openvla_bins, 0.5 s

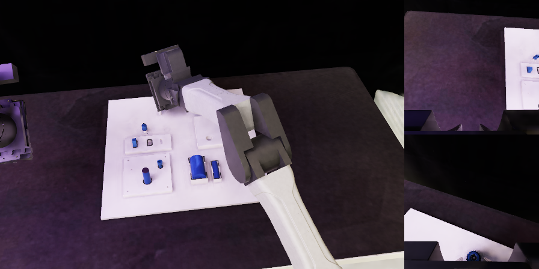R -104 -88 1048, -38 -15 91, 88 -35 31, 29. L -333 43 700, -13 7 99, 98 -16 14, 25. Camera 731, -1 -68 -73

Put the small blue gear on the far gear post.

145 116 104 122 134 129 98 128 128 128 128 128 128 86
